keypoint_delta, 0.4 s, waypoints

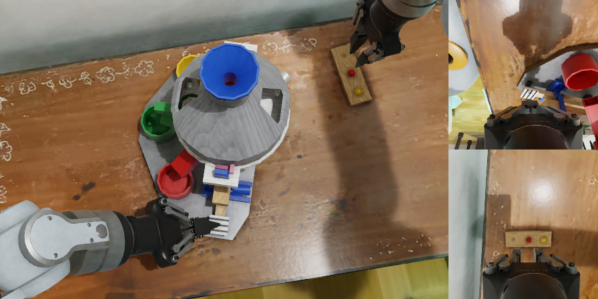R 190 794 334, -11 99 -4, 28 0 -96, 22. L -31 807 73, 68 72 15, -23 0 97, 0. Camera 864, -2 97 23, 100 2 0

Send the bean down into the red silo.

R504510500505500500501501508 L500500500
